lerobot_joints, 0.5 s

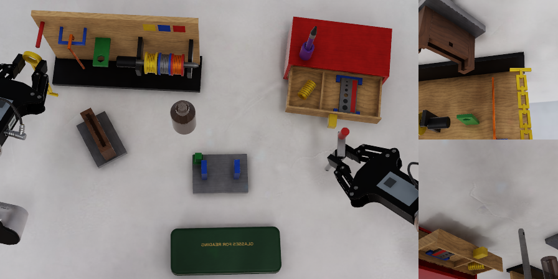R joints 6 77 -134 -94 -55 -12 -85, 359 -140 126, 56 63 -54, -74 67 1, 16. L joints 7 -93 113 97 168 13 -33, 447 287 155, 88 -17 -45, 19 98 0, 25. Camera 157 26 916, 26 2 -96, 7 -100 0
{"right_j1.pos": 5.8, "right_j2.pos": 76.9, "right_j3.pos": -133.8, "right_j4.pos": -93.9, "right_j5.pos": -54.5, "right_j6.pos": -12.3, "right_j7.pos": -85.0, "right_grip.pos": 25, "left_j1.pos": 6.9, "left_j2.pos": -92.5, "left_j3.pos": 113.0, "left_j4.pos": 96.7, "left_j5.pos": 168.3, "left_j6.pos": 13.2, "left_j7.pos": -32.6, "left_grip.pos": 38}

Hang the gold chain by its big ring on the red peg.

{"right_j1.pos": 5.8, "right_j2.pos": 76.9, "right_j3.pos": -133.8, "right_j4.pos": -93.9, "right_j5.pos": -54.5, "right_j6.pos": -12.3, "right_j7.pos": -85.0, "right_grip.pos": 14, "left_j1.pos": 6.7, "left_j2.pos": -95.0, "left_j3.pos": 111.4, "left_j4.pos": 93.8, "left_j5.pos": 158.9, "left_j6.pos": 11.6, "left_j7.pos": -21.0, "left_grip.pos": 0}
